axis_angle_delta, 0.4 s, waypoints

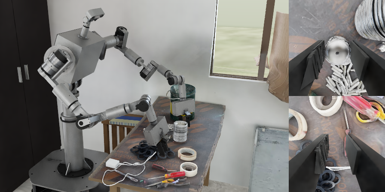R 565 -293 104, 29 11 -95, -23 -96 -18, 27. L 577 131 60, 14 -12 -98, -64 -77 0, 40. Camera 959 -1682 928, -32 88 -34, 94 34 0

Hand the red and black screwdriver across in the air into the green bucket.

right position: 2.1 -2.1 -2.9; rotation: -0.81 0.40 0.44 5.4; gripper: 2.9
left position: -0.1 0.0 0.0; rotation: 0.26 -0.24 -0.94 0.4; gripper: 3.0
